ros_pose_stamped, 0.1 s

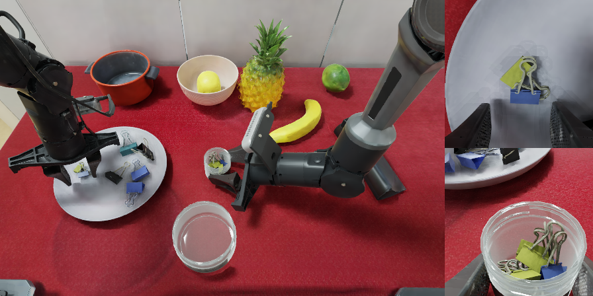R 266 -8 26, 30 85 -44, 94 -34 -1, 51. L 241 262 35, -8 16 -98, 49 -85 -18, 38. Camera -2 -22 458, 59 2 -81, 2 -100 -1
right_pose: {position: {x: 0.2658, y: -0.0079, z: 0.0257}, orientation: {x: -0.694, y: -0.486, z: -0.431, w: 0.309}}
right_gripper: {position: 0.0508}
left_pose: {position: {x: 0.2409, y: 0.2624, z: 0.0353}, orientation: {x: -0.963, y: -0.256, z: 0.019, w: 0.087}}
left_gripper: {position: 0.0376}

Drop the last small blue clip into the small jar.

right_pose: {position: {x: 0.2657, y: -0.0078, z: 0.0258}, orientation: {x: -0.694, y: -0.486, z: -0.431, w: 0.309}}
right_gripper: {position: 0.0469}
left_pose: {position: {x: 0.2429, y: 0.2623, z: 0.0289}, orientation: {x: -0.963, y: -0.256, z: 0.015, w: 0.083}}
left_gripper: {position: 0.0377}
